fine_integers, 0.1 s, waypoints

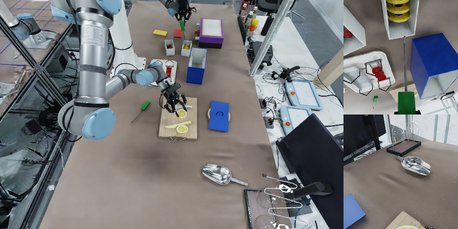R 443 -526 149, 56 -57 -60, -76 -65 -9, 57. L 416 236 263, 3 -81 -59, 96 -14 24, 26. Camera 419 -1121 994, -3 57 -82, 100 7 1
44268,-52626,14881,23089,-11263,12170,5735,41582,23632,26311,18158,13863,-6711,2560

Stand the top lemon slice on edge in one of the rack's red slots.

43246,-48277,21050,23714,-12964,11410,1673,41596,23643,26319,18173,13815,-6754,3
